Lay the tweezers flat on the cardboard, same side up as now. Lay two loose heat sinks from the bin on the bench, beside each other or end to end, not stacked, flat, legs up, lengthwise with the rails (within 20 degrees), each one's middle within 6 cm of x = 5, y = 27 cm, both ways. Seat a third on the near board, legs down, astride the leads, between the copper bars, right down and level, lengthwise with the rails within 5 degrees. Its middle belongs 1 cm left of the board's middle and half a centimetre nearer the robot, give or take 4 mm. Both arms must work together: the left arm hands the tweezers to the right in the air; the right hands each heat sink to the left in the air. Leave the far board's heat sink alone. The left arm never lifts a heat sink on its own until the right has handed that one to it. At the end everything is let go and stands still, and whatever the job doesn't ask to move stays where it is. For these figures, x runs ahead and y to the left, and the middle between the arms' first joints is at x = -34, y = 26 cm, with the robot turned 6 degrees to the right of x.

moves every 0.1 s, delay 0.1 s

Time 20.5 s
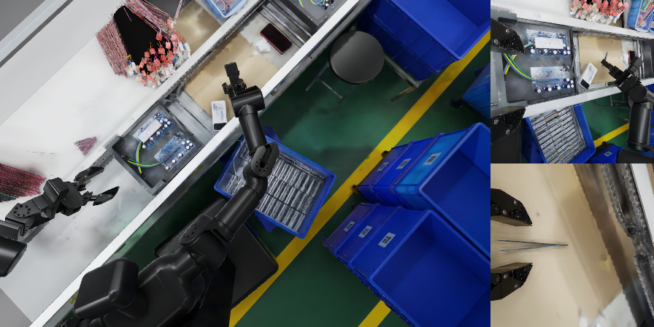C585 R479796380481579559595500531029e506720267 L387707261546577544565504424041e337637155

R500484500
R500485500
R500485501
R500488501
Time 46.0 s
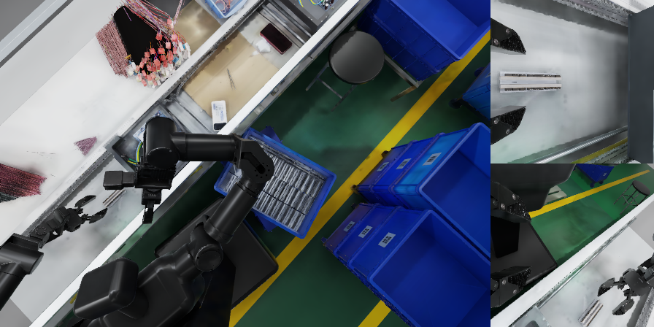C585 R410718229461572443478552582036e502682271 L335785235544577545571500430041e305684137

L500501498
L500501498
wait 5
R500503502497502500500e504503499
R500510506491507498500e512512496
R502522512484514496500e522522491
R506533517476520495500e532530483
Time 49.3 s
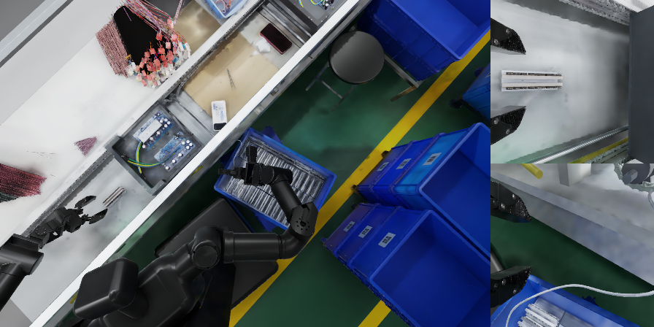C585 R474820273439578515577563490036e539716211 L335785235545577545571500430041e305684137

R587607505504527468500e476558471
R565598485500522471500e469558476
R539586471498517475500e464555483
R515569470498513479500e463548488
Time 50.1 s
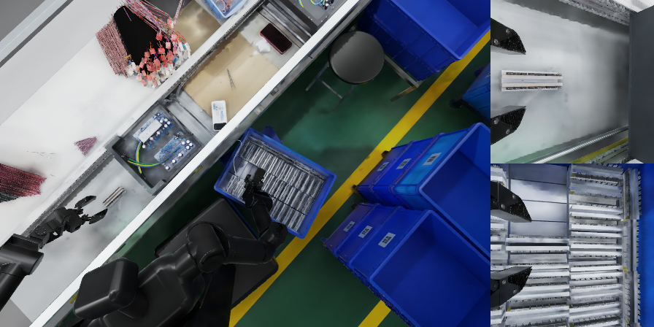C585 R511882264515594530588501452036e518752196 L335785235545577545571500430041e305684137

R498501500
hold
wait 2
R501506501
R501512501
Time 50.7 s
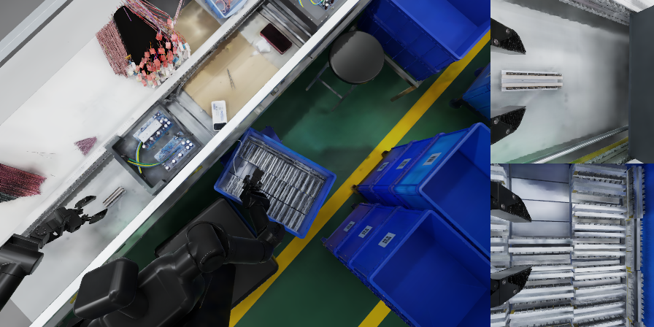C585 R510883263517594530587500451036e516754196 L335785235545577545571500430041e305684137

R500511500
R499512499
R500514498
R500512498
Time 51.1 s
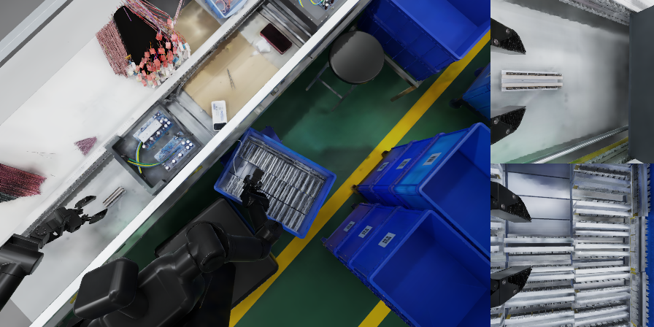C585 R511888263517594530587500451036e513756198 L335785235545577545571500430041e305684137

R498511499
R496511501
R495510501
R497505501500500501464
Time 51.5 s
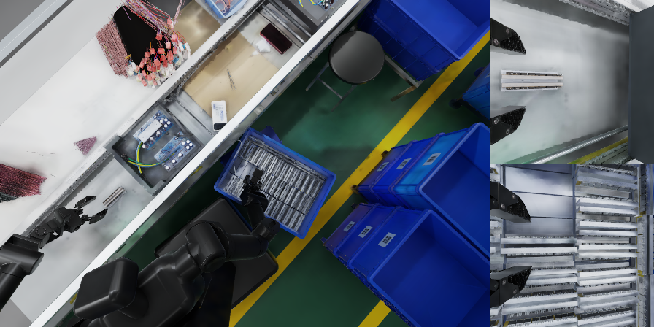C585 R510892264517594530587500451036e510758200 L335785235545577545571500430041e305684137

R498502500500500501464
R499501499500500500473
R499501499500500500472
R499501499500500500472
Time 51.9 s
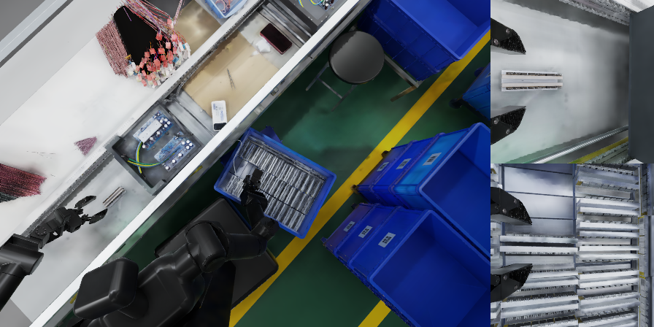C585 R510893264517594530587500451028e510759201 L335785235545577545571500430041e305684137

R499495499
R499489499
R500491500
R501490502
R501486502
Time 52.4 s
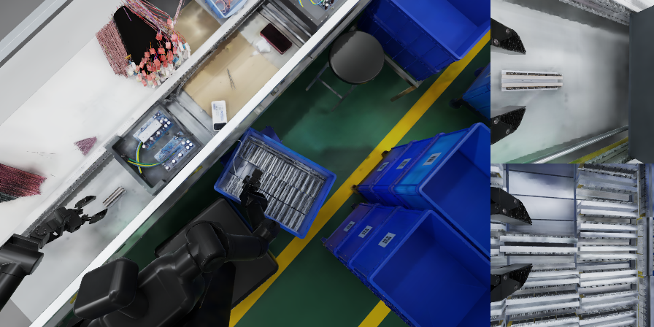C585 R509890263517594530587500451028e512757199 L335785235545577545571500430041e305684137

R502488502
R502488502
R501485502
R501487502
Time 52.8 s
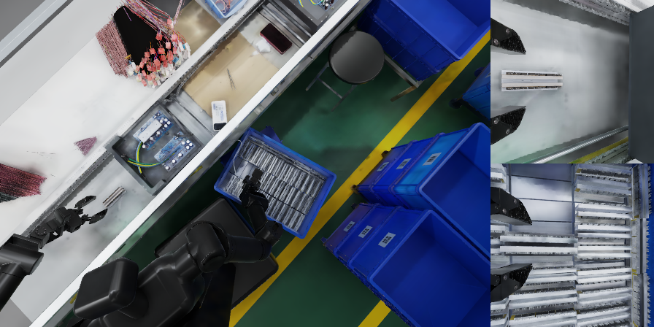C585 R509886263517594530587500451028e514755197 L335785235545577545571500430041e305684137

R501494502
R501498501
R502499502
R502499502
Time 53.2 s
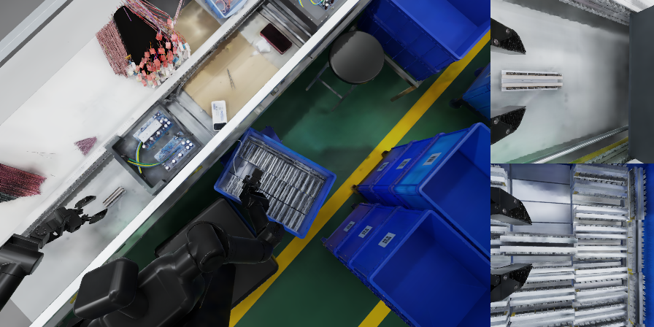C585 R509884263517594530587500451028e516754196 L335785235545577545571500430041e305684137

R502499502
R501499502
R501499502
R501499501
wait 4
R501498501499499501490e503497501
R503492501499498504490e510491501
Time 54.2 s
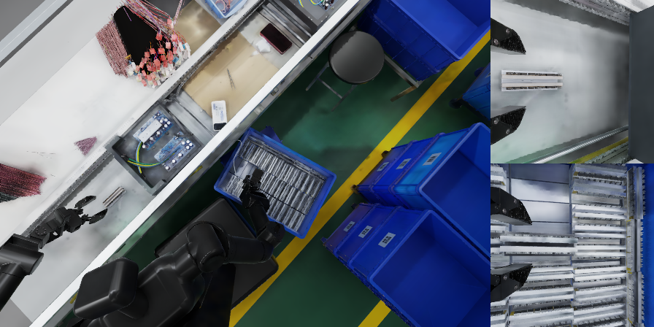C585 R510883263517594530587500451028e517753196 L335785235545577545571500430041e305684137

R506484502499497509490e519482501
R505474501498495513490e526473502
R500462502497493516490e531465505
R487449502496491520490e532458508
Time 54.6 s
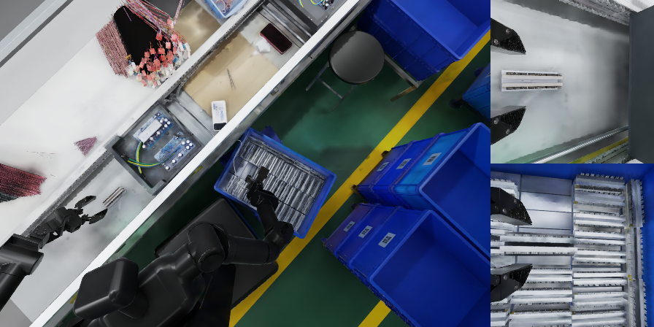C585 R509875264499596527589514456028e524744198 L335785235545577545571500430041e305684137

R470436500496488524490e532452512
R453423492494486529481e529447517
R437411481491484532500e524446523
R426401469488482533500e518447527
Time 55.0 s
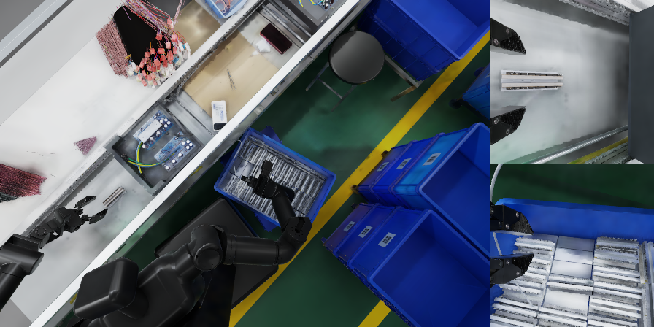C585 R492846262456588516583547468000e536725204 L335785235545577545571500430041e305684137

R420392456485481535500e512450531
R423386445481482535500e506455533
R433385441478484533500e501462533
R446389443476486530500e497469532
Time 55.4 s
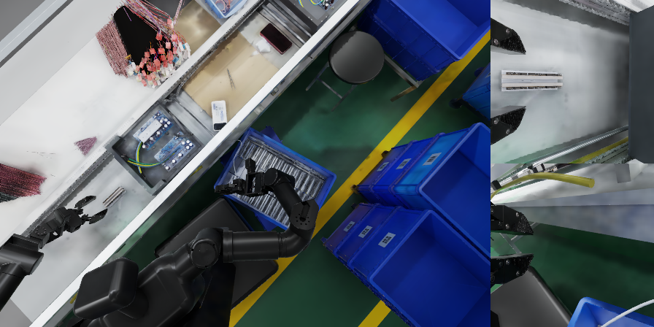C585 R458799244417553483555578470000e541706217 L335785235545577545571500430041e305684137

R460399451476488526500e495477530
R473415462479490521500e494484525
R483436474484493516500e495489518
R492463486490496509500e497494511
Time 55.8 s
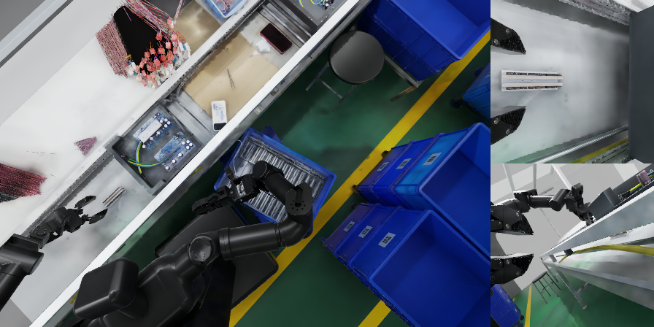C585 R442759227409510459531581451000e539697228 L335785235545577545571500430041e305684137

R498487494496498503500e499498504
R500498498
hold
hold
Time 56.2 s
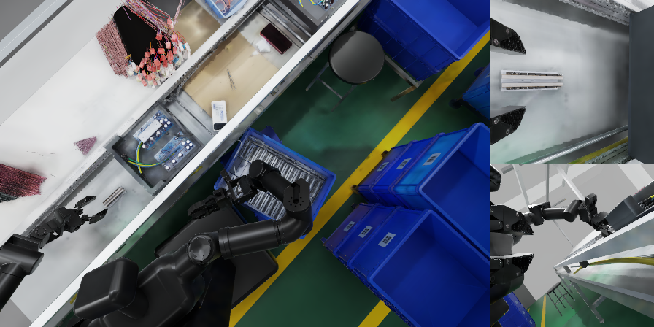C585 R441752224410503456528580447000e539696230 L335785235545577545571500430041e305684137

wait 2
R502506501501500498500e501500498
R505523503506501494500e502502493
R511545508512503488500e504504486
R518565515517504483500e506508479
R527581523521505479500e506513475
